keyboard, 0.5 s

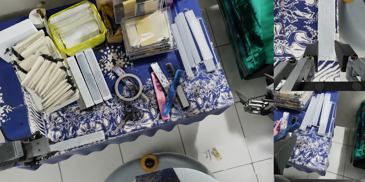R 328 963 217, -40 61 68, 87 2 49, 98. L -267 1137 37, 51 85 15, 29 -1 -96, 27. Camera 1153, 0 98 20, 100 0 0

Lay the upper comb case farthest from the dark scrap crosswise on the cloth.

L> z15
